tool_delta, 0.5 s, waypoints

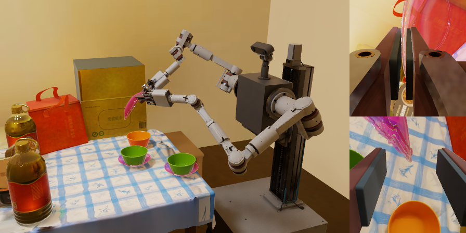R -193 552 1800, -74 66 -17, -49 -35 80, 39. L -185 499 1656, -85 12 52, 32 89 32, 3. Base. Camera 905, 0 34 94, 100 0 0

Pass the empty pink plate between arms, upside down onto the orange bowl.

R500500517500500500501 L500500500500500500497 B500500500
